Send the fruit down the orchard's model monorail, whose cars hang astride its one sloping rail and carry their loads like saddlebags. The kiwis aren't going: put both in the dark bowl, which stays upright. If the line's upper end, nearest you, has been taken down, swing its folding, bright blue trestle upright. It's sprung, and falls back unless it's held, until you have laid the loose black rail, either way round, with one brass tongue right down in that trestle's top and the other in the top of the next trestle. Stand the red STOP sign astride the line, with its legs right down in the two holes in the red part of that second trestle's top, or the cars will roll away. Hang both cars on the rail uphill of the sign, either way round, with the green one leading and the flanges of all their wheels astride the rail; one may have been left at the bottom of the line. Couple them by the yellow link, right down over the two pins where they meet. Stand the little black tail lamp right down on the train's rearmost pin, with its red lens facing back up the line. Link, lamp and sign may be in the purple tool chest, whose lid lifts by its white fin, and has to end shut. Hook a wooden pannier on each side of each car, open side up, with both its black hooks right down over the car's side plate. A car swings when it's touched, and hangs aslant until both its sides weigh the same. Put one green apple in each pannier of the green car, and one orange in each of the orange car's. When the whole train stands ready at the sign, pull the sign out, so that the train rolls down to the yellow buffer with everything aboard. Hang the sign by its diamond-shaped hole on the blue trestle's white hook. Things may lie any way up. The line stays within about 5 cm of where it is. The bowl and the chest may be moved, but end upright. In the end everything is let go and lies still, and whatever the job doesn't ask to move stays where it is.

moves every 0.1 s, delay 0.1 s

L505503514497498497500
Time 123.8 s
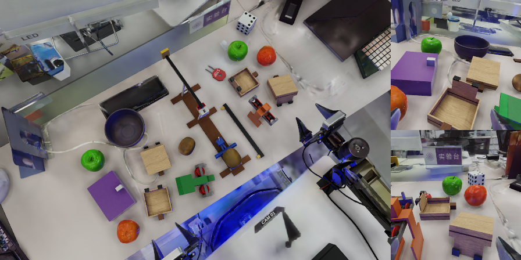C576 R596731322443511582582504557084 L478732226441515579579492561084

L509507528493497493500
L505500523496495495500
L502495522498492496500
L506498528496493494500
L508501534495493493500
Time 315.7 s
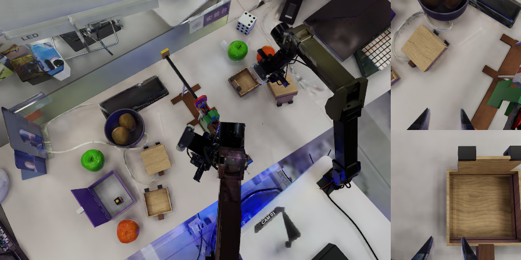C576 R564753359459587473445500584022 L499712286450583525542498591028

L470503483502484500500
L468506482502483500500
L471506484502485500500
L470508484502485501505
L470511484502484501505
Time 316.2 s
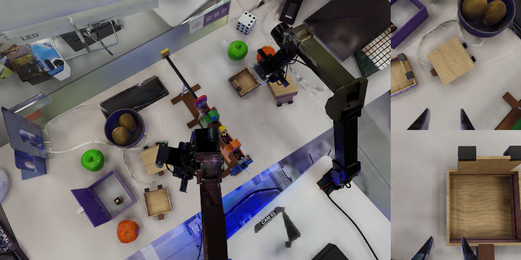C576 R564753359459587473445500584022 L484715278447584513519496598029

L471511485502485500500
L470513484501484500500
L470515484501485500500
L471518483500485499500
L472520484501485499500
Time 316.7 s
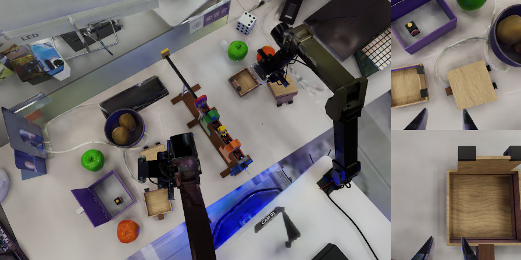C576 R564753359459587473445500584022 L470722270446584501495496600033

L473522485501485499500
L474524486500486499500
L482518491500490499500
L482519491499490498506
L478522488499488498506
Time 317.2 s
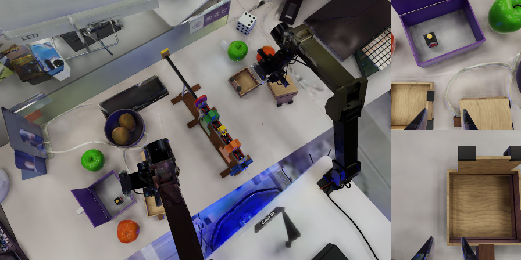C576 R564753359459587473445500584022 L459730263449585490474496597034

L474527485499486498500
L481520489500490499500
L482520490500490499500
L480521489499489499500
L480523488499489498500
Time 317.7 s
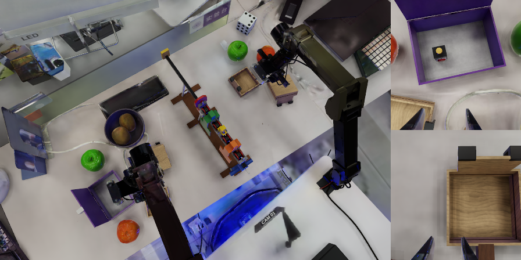C576 R564753359459587473445500584022 L449740258453586481458497591038

L483518489499490498500
L489511494500493499500
L492511495500495499500
L492510495499495499500
L492510495499495499500
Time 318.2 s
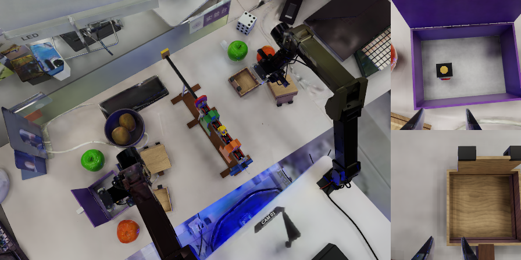C576 R564753359459587473445500584022 L442746254457587475447499585038

L494509495499496499500
L495507496499497500500
L495506496499497500500
L495507496499496500500
L494507496500496500500
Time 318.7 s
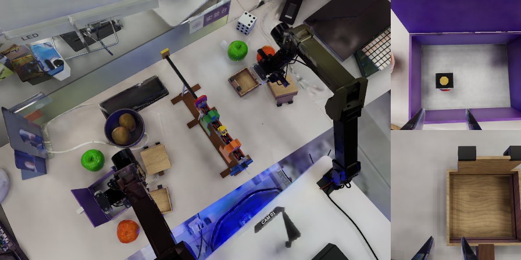C576 R564753359459587473445500584022 L439749252459587472443500582038

L496505497
L498503498
L500503499
L501503499
L501503499
L501503499
L501503499
L501503499
L501502499
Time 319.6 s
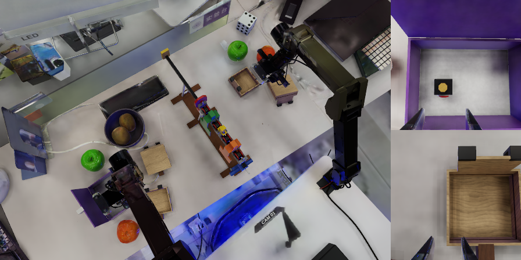C576 R564753359459587473445500584022 L438750252460587471441499581038

hold
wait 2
L497508497
L494515495
L491516495
L491513496
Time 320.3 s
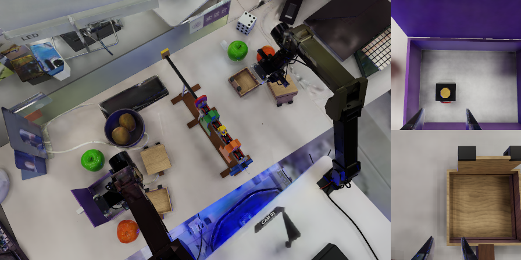C576 R564753359459587473445500584022 L437754250461587470440500580038

L493510498
L495508498500500500500
L496507498
L497504499
L496504499
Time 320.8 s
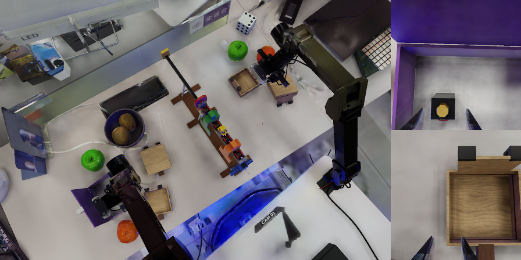C576 R564753359459587473445500584022 L435758249461587470439500579038

L496506499
L496507498
L497505499
L498502500
hold
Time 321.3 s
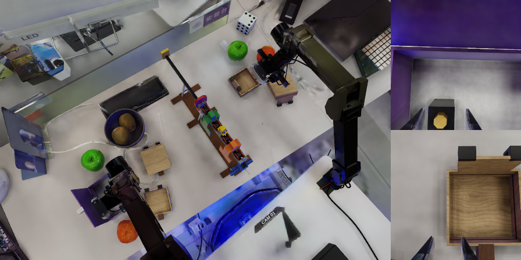C576 R564753359459587473445500584022 L434760248461587470439500579038

L499500499499501500462
L499500499499501500462
L499500499499501500476
L499500499500500500480
L499500499500500500480
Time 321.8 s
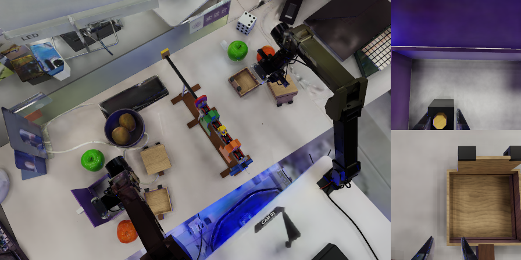C576 R564753359459587473445500584022 L433760248461587470440500580022

L499500500500500500480
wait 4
L499486499
L500472499
L506460501500503500490
L513455502500506500490
L527457507499512500490
L538460511499517500490
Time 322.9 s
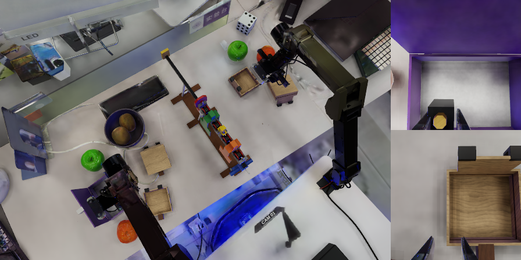C576 R564753359459587473445500584022 L435747249459587473443499582022

L545462513499520500490
L546464513500521500490
L545465513500521500490
L546466513499521500490
L546467513499521500490
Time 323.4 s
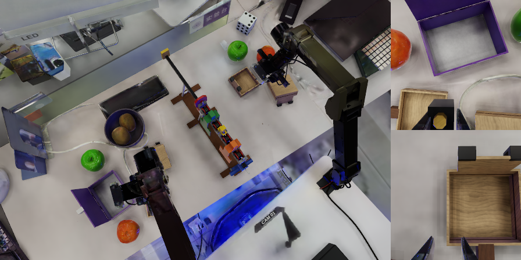C576 R564753359459587473445500584022 L457731256454588486472500596022

L546468513500522500490
L541473512500520500490
L537478510500517500490
L530483508500514500490
L530483508500514500490
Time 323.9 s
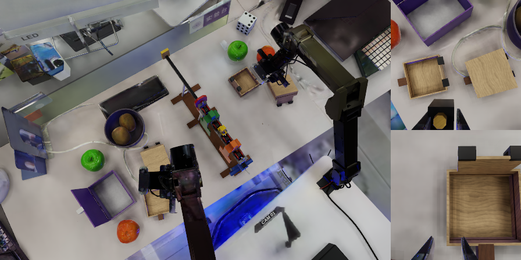C576 R564753359459587473445500584022 L477719263452588501503501600022

L533484510500515500490
L530486508501514501490
L531488508501515500490
L533488510501515500490
L529490509501513500490
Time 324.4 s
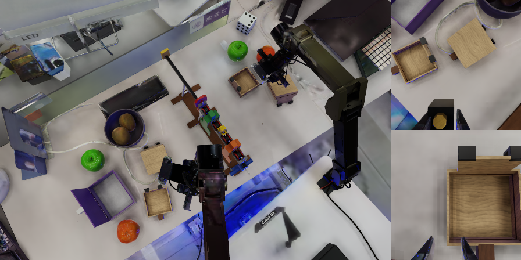C576 R564753359459587473445500584022 L491714267454588512526501597022

L531493510500514500490
L533495511500516500490
L529496510500514500490
L531497511501514500490
L533498512501515500490
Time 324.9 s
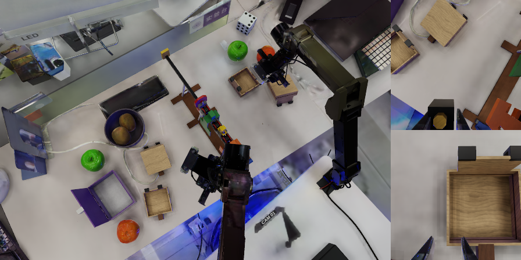C576 R564753359459587473445500584022 L506712271459588521547501588022

L530499512501514500490
L531499512502514500490
L534499513502516500490
L531499512502514500490
L528499512501513500490
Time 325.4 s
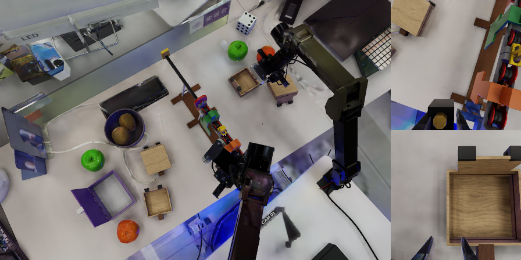C576 R564753359459587473445500584022 L521712276465588531566500575022

L526498511501512500490
L523498510501511500490
L521499508502509499490
L513498506502506500490
L511498505502505500490
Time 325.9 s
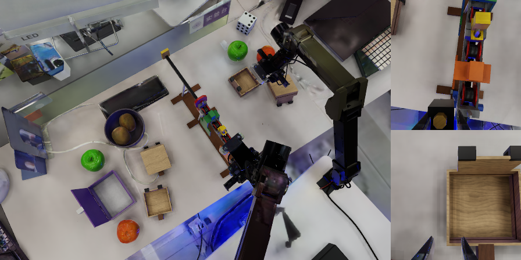C576 R564753359459587473445500584022 L532712280471589536577500563022

L510498505501505500490
L511498505501505499490
L510498504501504499490
L510498504502504500490
L510498505502504500490
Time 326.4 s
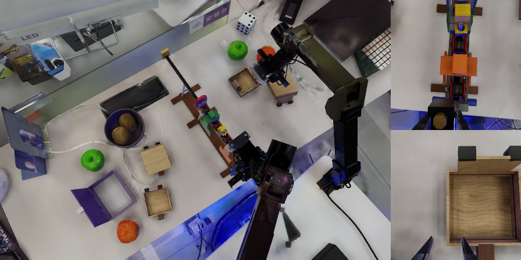C576 R564753359459587473445500584022 L536713281473589537581500558022

L509498505502504500490
L506498504
L504497503
L503497502
L502497502
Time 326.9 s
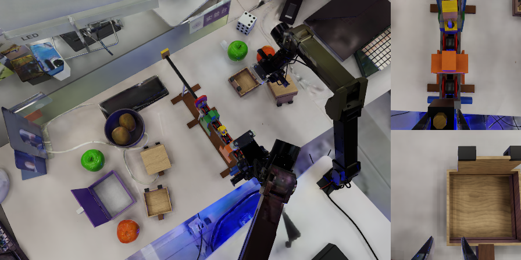C576 R564753359459587473445500584022 L538713282474589539583500555022

L502497502
L502497502
L502497502
L502497502
L502498502
L502498501
L502498501
L501498501
L501498501
L501498501
L501498501
L501499501
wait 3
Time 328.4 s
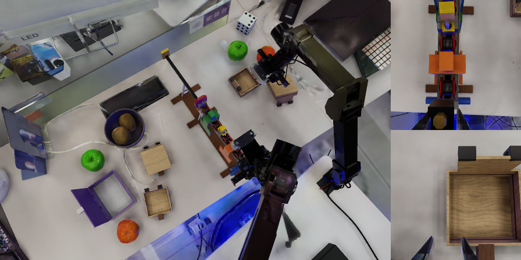C576 R564753359459587473445500584022 L538713282475588539583499555022

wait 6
L501502501499500499490
L502505501498500498490
L502507500
L501510500
L500510501
L500508501
